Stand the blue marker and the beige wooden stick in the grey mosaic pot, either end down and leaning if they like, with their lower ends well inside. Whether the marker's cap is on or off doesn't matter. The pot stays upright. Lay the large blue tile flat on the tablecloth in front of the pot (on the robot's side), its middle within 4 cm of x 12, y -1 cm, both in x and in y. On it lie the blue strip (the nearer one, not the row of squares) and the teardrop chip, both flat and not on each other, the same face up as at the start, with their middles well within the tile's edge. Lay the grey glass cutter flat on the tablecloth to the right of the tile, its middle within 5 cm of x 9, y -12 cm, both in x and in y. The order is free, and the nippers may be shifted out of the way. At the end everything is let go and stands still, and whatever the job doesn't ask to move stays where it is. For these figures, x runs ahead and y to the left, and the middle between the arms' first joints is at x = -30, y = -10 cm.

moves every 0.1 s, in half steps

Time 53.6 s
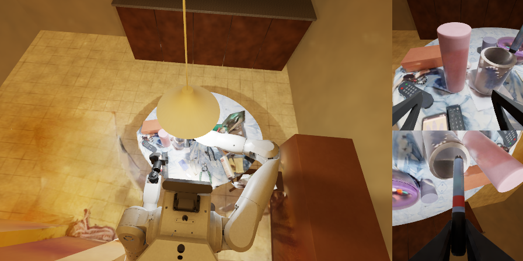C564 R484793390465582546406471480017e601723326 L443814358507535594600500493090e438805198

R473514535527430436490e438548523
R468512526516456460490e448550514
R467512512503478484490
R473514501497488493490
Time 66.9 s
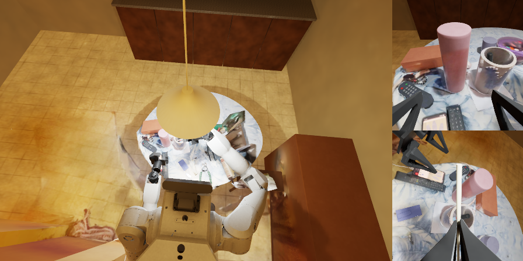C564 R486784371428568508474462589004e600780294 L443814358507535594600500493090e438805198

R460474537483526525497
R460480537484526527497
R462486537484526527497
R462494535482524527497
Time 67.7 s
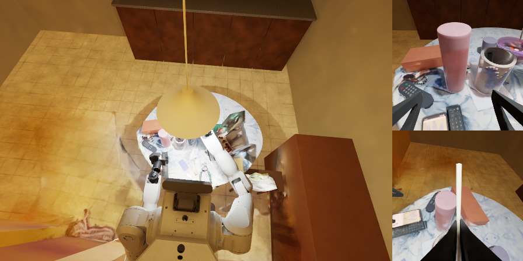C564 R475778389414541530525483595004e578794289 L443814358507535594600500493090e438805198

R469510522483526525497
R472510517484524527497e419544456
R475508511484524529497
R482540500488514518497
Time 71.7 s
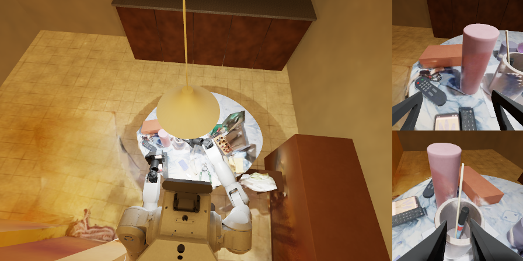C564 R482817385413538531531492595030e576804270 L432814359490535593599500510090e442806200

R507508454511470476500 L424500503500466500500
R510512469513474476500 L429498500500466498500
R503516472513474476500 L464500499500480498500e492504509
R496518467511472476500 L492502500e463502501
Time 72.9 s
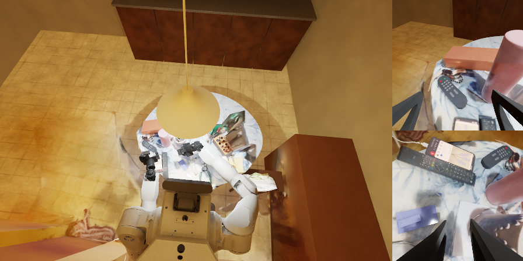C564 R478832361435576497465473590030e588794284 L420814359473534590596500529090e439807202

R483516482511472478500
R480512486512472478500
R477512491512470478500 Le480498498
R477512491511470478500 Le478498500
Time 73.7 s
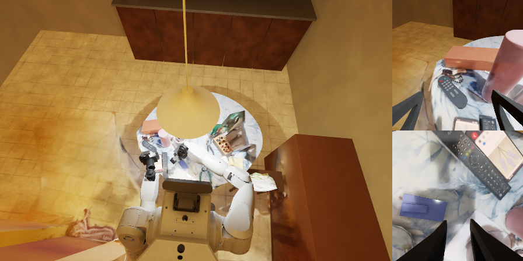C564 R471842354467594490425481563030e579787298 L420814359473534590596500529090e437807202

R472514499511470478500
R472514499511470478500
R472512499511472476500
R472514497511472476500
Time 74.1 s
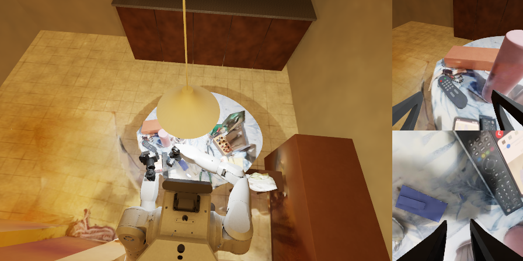C564 R467847352488599492410493544030e569784305 L420814359473534590596500529090e437807202

R472518497510474480500
R474522499510476482500
R485524501504486489500
R491522502501496496500 Le488498500
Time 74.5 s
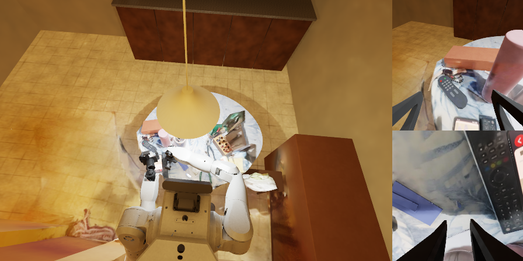C564 R463853350500600496405501531030e561783308 L420814359473534590596500529090e436807202

R497518504 Le488500500
R504520503
R500516502
R498514500e497494505
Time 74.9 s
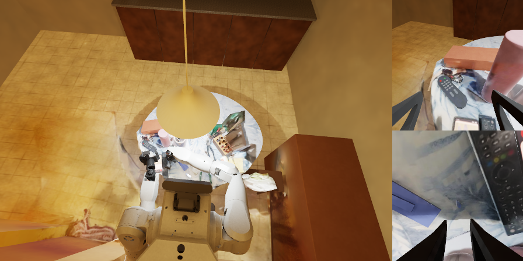C564 R464856352500600496405501532030e560783308 L420814359473534590596500529090e435807202

R496514497e497494505
R498512500
R497504505
R497500505
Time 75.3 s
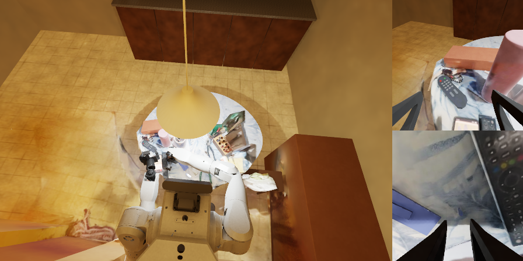C564 R464859351500600496405502531030e560783308 L420814359473534590596500529090e435807202

R498498502
R496498501
R496498501
R496496501
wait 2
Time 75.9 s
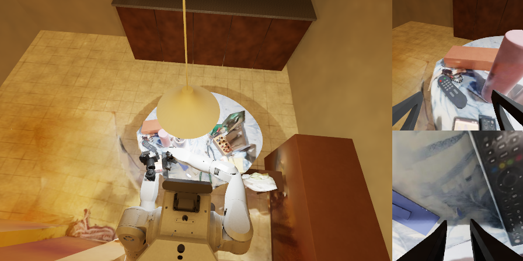C564 R463859351500600496405502531030e560783308 L420814359473534590596500529090e435807202

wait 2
R500510500
R498518498500504500500
R498522498
R499520496500504500500
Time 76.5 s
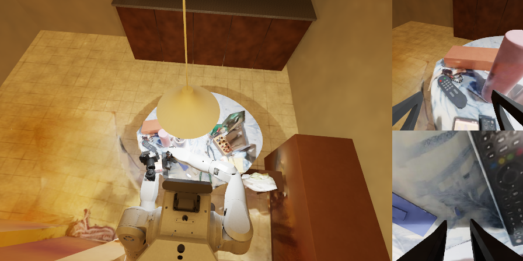C564 R463860352500600496406501533030e559783308 L420814359473534590596500529090e435807202

R497520493500504500500
R499516494
R499516496
R500516498
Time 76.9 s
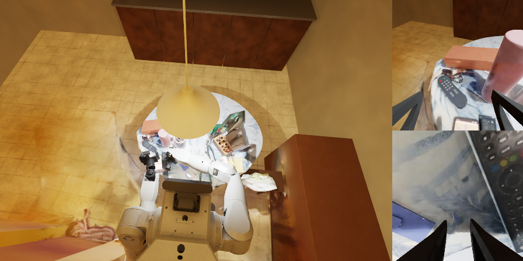C564 R462863351499600496406501534030e558784307 L420814359473534590596500529090e435807202

R500512498
R501508496
R501504496
R501504496
R500504498
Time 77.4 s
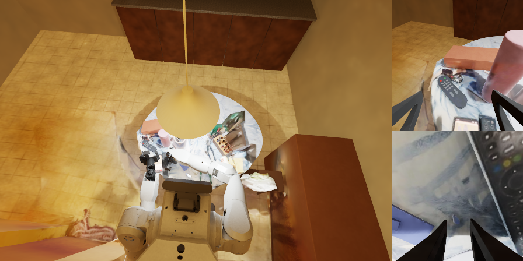C564 R462864351500600496406501534030e558785307 L420814359473534590596500529090e435807202

hold
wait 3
R500504498
R503508496
R503512496
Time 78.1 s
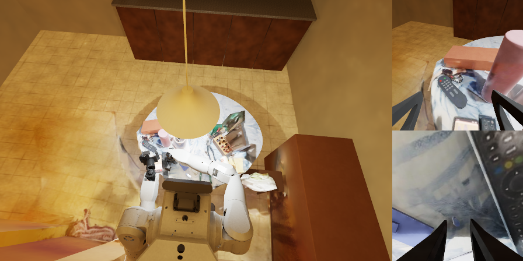C564 R462865351499600496406501534030e558785306 L420814359473534590596500529090e435807202

R504512499
R504508501500502500477
R502506500500502500477
R498506502502502502488
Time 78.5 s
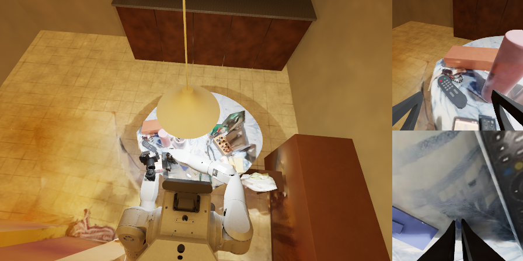C564 R464865350502600495406503534008e558785306 L420814359473534590596500529090e435807202

R493506503
R493506503
R493506503
R493474503
R493442503
R498450500
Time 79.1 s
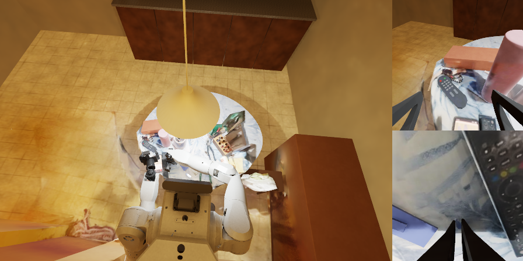C564 R462861349500600496406501534008e558785306 L420814359473534590596500529090e435807202

R504476509
R509498508
R509504504
R508504502
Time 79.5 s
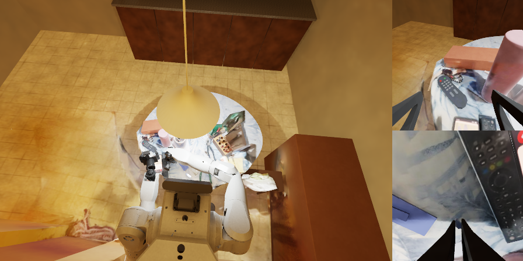C564 R462858350499600497406500534008e559783308 L420814359473534590596500529090e435807202

R508504502
R506502501
R504502501
hold
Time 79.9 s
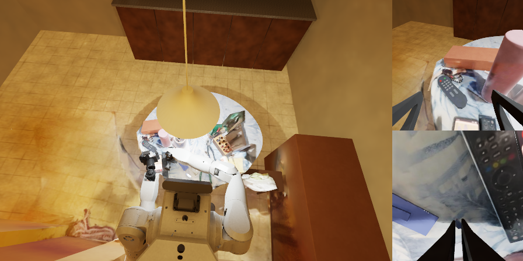C564 R462858351499600497406501535008e560783307 L420814359473534590596500529090e435807202

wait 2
R530502504
R556506507
R573510510
R563510510
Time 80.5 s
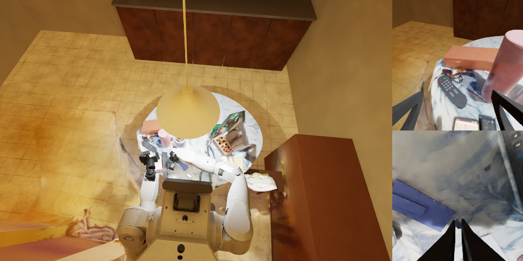C564 R472860352500600497407501536008e567783307 L420814359473534590596500529090e435807202

R533504507
R518506502
R509506498
R515510499
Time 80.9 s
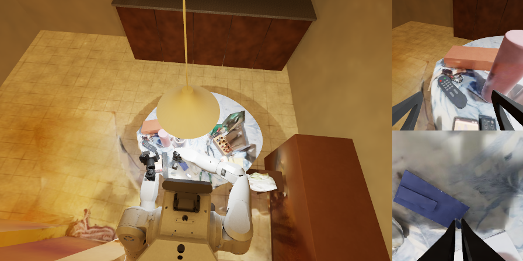C564 R476861353500600497407501536008e571783306 L420814359473534590596500529090e435807202

R518512502
R518512502
R512508500
R512508500
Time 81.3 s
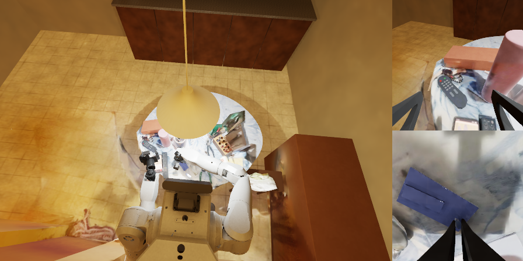C564 R479863353500600497407501536008e573783305 L420814359473534590596500529090e435807202

R510506502
R504506501
R500508500
R498506498500498500512
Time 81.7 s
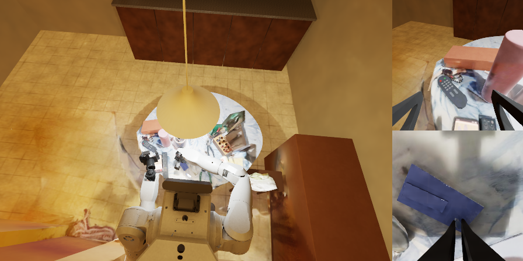C564 R480864353500600497407501536009e573783305 L420814359473534590596500529090e435807202

R498504498500498500512
R498500500500498500509
hold
hold
hold
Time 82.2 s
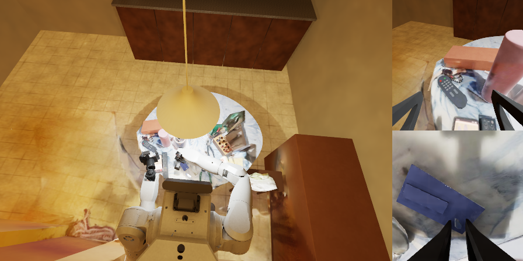C564 R481865353500600497407501536018e573783305 L420814359473534590596500529090e435807202

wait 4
R500484500
R498468500
R514438503500500502532
R529414510500500502532
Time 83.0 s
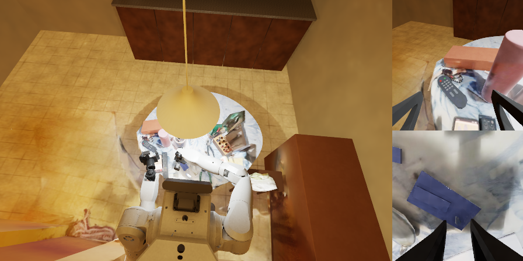C564 R480861351500600495406501533031e574783305 L420814359473534590596500529090e435807202

R547410519502502500530
R553420521502504498513
R533456509500502500506
R514484503
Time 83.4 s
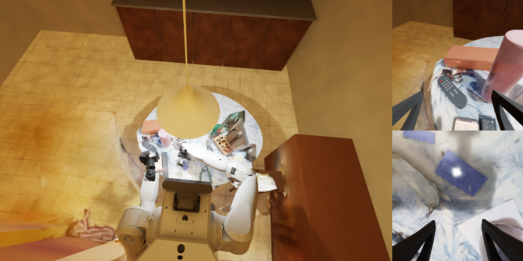C564 R489844355500600497406501535059e584777307 L420814359473534590596500529090e435807202

R499500496
R495502493
R495500495
R496500497
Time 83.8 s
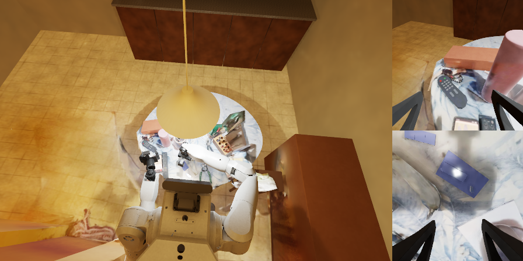C564 R489845355500600496406501535059e584777307 L420814359473534590596500529090e435807202

hold
hold
hold
hold
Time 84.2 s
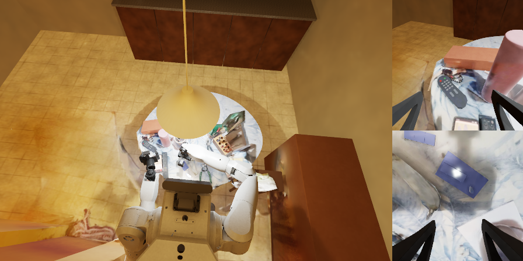C564 R488845355500600496406501535059e584777307 L420814359473534590596500529090e435807202

hold
hold
hold
hold
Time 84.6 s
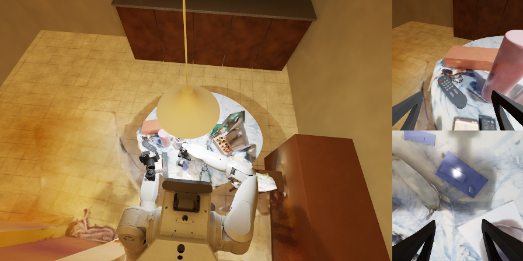C564 R488845355500600496406501535059e584777307 L420814359473534590596500529090e435807202

hold
hold
hold
hold
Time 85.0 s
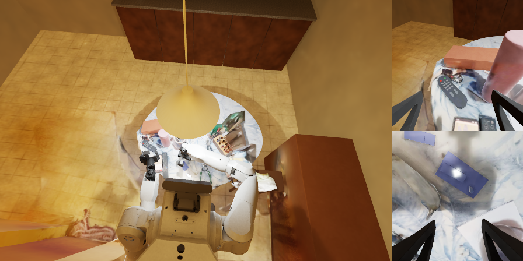C564 R488845355500600496406501535059e584777307 L420814359473534590596500529090e435807202

done
